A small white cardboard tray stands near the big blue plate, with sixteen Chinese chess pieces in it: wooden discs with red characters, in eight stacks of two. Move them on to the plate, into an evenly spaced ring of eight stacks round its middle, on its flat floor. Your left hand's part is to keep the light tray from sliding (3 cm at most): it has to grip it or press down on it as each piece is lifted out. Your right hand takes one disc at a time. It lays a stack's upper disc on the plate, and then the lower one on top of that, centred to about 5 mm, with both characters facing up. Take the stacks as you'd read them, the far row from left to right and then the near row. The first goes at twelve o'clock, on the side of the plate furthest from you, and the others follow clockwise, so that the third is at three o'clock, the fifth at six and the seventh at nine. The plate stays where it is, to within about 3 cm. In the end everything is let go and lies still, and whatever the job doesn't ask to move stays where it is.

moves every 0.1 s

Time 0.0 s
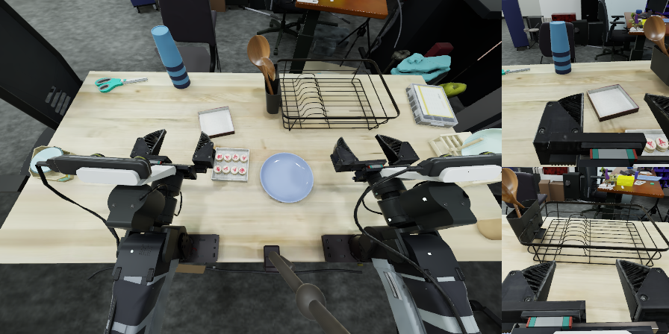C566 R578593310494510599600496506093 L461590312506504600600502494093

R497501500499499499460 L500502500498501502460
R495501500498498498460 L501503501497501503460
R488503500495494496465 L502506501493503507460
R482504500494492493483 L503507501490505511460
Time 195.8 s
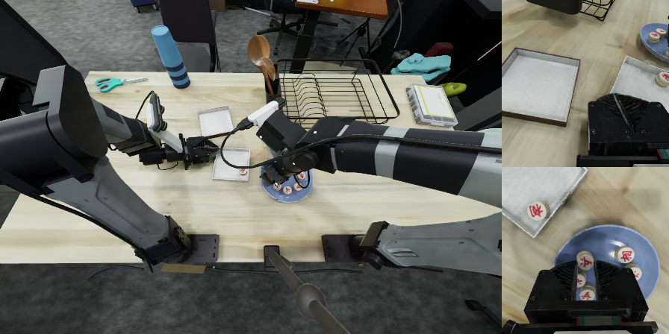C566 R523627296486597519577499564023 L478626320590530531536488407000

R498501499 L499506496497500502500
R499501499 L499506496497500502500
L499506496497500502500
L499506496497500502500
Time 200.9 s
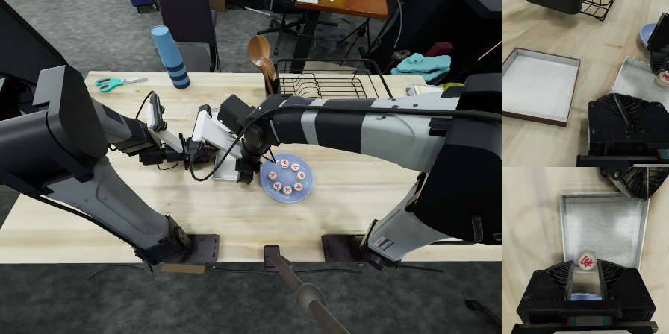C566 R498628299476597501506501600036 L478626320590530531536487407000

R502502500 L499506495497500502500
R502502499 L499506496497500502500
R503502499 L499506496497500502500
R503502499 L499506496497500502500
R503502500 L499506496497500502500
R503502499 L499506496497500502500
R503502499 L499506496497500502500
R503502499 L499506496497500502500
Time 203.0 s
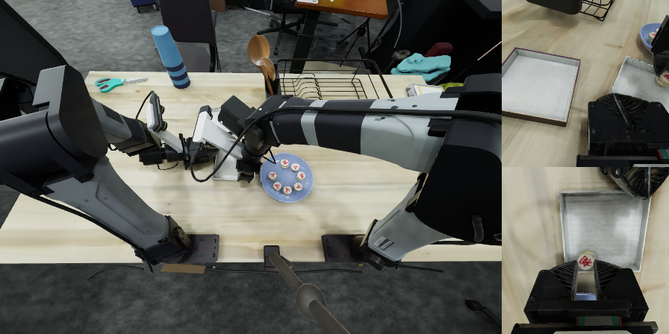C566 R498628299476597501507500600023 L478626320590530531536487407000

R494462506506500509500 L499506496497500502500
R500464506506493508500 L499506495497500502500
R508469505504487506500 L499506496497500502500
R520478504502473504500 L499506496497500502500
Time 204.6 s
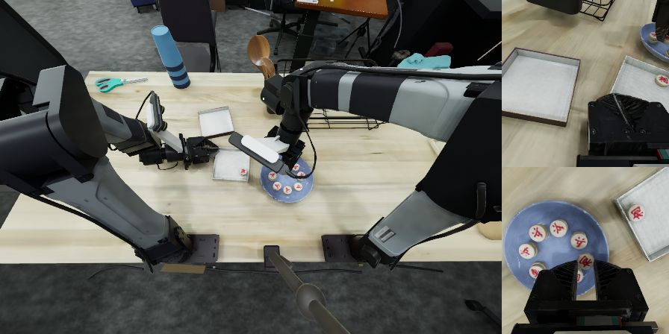C566 R525623301487597479419502558023 L478626320590530531536487407000

R504504502 L499506496497500502500
R504504501 L499506496497500502500
R504504501 L499506496497500502500
R503504500 L499506496498500502500
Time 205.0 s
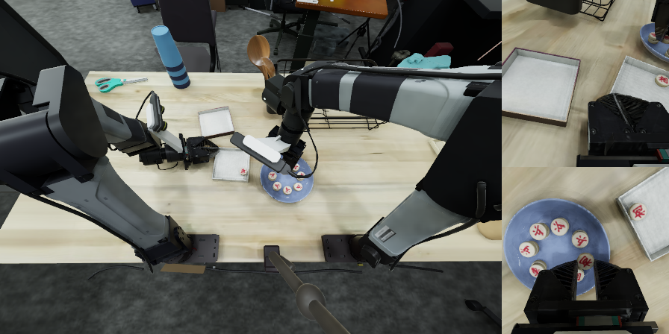C566 R526624301487597479419502558023 L478626320590530531536487407000

R502503500 L499506496498500502500
L499506496497500502500
L499506495497500502500
L499506496497500502500
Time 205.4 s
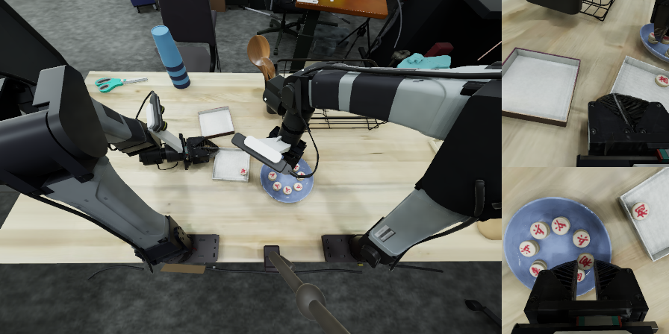C566 R526624301487597478418502558023 L478626320590530531536487407000

L499506496497500502500
R500504501 L499506496497500502500
R500507502 L499506496497500502500
R501511501 L499506496497500502500
R500513499 L499506496497500502500
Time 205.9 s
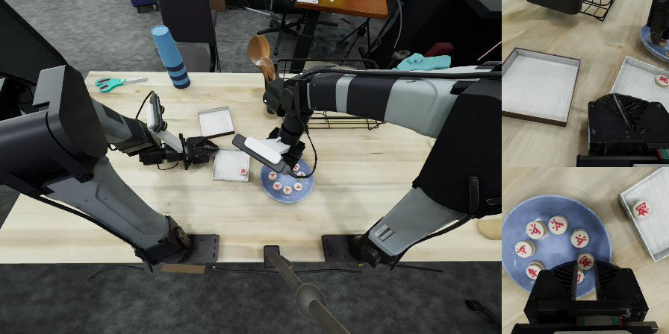C566 R526627302487597479418502558023 L478626320590530531536487407000

R500511498 L499506496497500502500
R500507498 L499506496498500502500
R500503499 L499506496498500502500
L499506496497500502500
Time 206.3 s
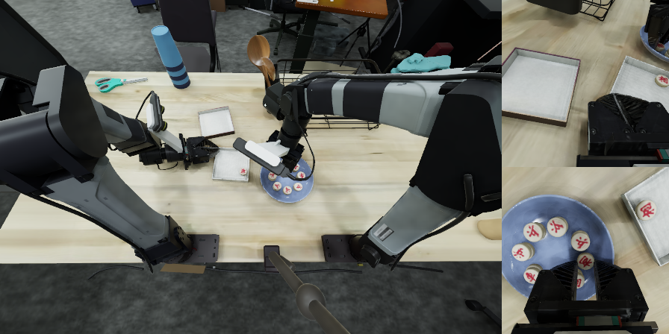C566 R526630302487597478418502558023 L478626320590530531536487407000

L499506496497500502500
L499506496497500502500
L499506496497500502500
L499506496497500502500
L499506496497500502500
L499506496497500502500
R499500499500500500514 L499506496497500502500
R499500499500500500510 L499506496498500502500
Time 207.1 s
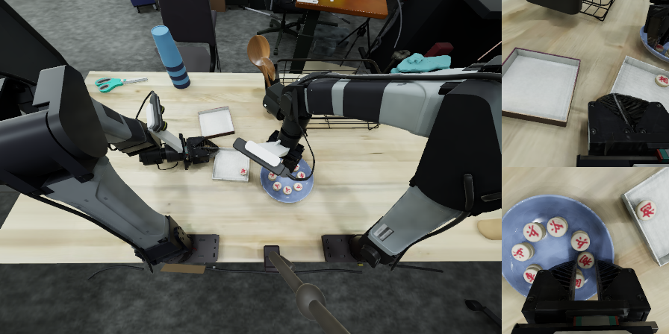C566 R526630302487597478418502558031 L478626320590530531536487407000

R499500499500500500505 L499506496498500502500
L499506496497500502500
L499506495497500502500
L499506495497500502500
L499506496497500502500
R499491501502500501500 L499506496497500502500
R498483501504500503500 L499506496497500502500
R498475502505500504500 L499506496497500502500
R498467502506500504500 L499506496497500502500
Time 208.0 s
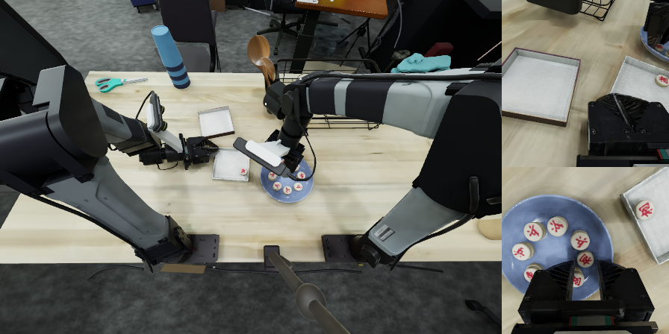C566 R526628301487597479418501558034 L478626320590530531536487407000

R492464502505506504500 L499506496497500502500
R485464503505512504500 L499506496498500502500
R471470505504526503500 L499506496498500502500
R460475502503536503500 L499506496497500502500
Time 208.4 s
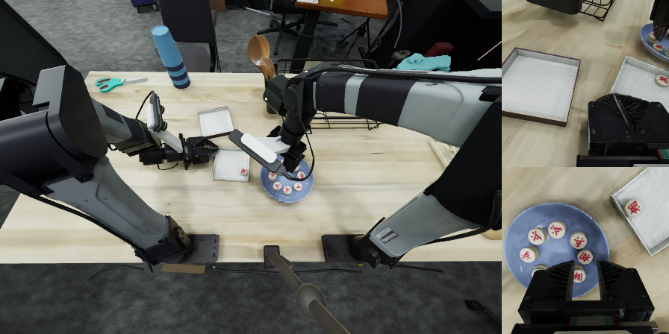C566 R523623301485597482427501568034 L478626320590530531536487407000

R450481501502547504500 L499506495497500502500
R447484501501555504500 L499506496497500502500
R451489498498558504500 L499506496497500502500
R456494497497558503500 L499506496497500502500
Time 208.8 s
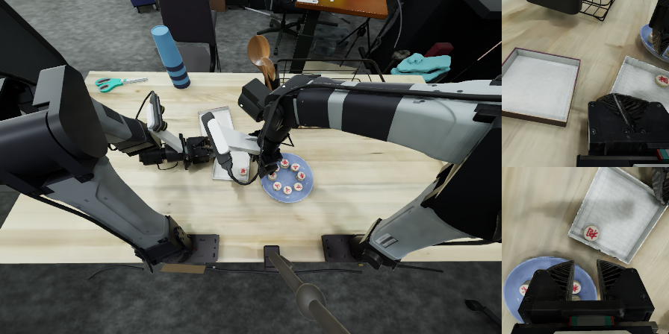C566 R506623300475597494465497594034 L478626320590530531536487407000

R469500498497549502500 L499506496497500502500
R480507498497541500500 L499506496497500502500
R493509500497528498500 L499506496497500502500
R499508502499517498500 L499506496497500502500
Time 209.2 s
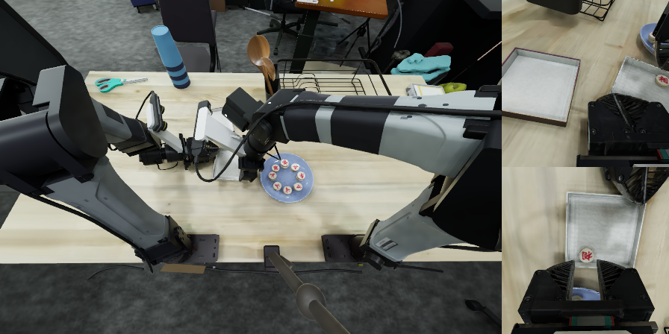C566 R498624299472596501501499600034 L478626320590530531536487407000

R502505503500509498500 L499506496498500502500
R501503502501505498500 L499506496498500502500
R500501502501503498500 L499506496497500502500
R500500502502502498500 L499506495497500502500
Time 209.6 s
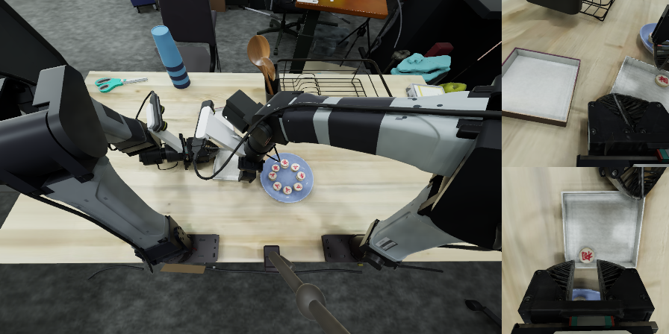C566 R499625299472596501505500600034 L478626320590530531536487407000

R500500502 L499506496497500502500
R500499502 L499506496497500502500
R500499502 L499506496497500502500
R500499502 L499506496497500502500
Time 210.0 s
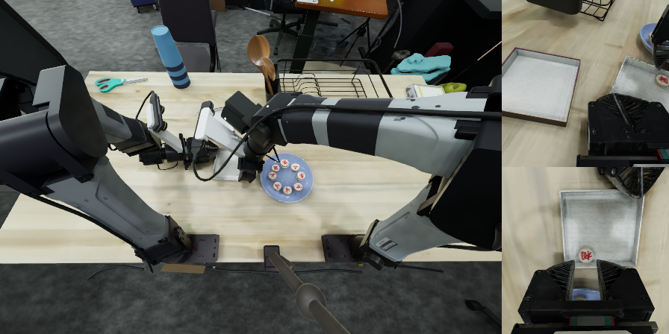C566 R499626299474596503507499600034 L478626320590530531536487407000

R499498501 L499506496497500502500
R499498501 L499506496497500502500
R499498500 L499506496498500502500
R499498501 L499506496498500502500
R499498501 L499506496497500502500
R499498501 L499506496497500502500
R499498501 L499506496497500502500
R499498501 L499506496497500502500
R499498501 L499506496497500502500
R499498501 L499506496497500502500
R499498501 L499506496497500502500
R499498501 L499506496497500502500
R499498500 L499506496497500502500
R499498501 L499506496498500502500
R499498501 L499506496498500502500
R499498501 L499506496497500502500
R499499500 L499506495497500502500
L499506496497500502500
L499506496497500502500
R499503499 L499506496497500502500
R498507498498500499500 L499506496497500502500
R498513498 L499506496497500502500
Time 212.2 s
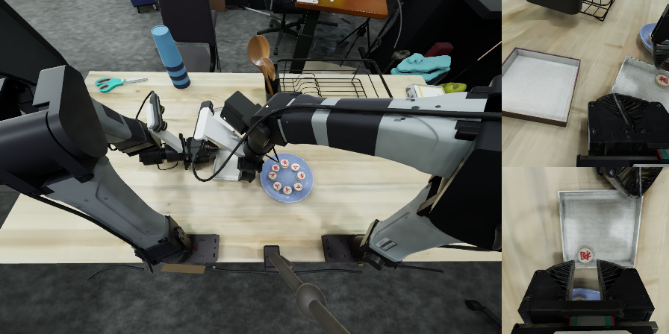C566 R499626300474597504507498600034 L478626320590530531536487407000

R498517498497500498500 L499506496497500502500
R498518498497500498500 L499506496497500502500
R498515498 L499506496498500502500
R498510498 L499506496498500502500
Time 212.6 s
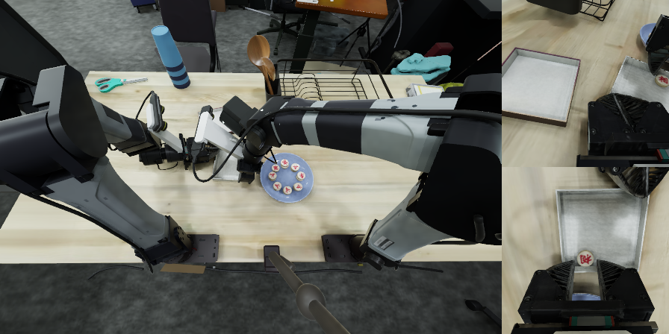C566 R499629300476597502507500600034 L478626320590530531536487407000

R498506498 L499506496497500502500
R498506498 L499506496497500502500
R499506497 L499506496497500502500
R499506497 L499506496497500502500
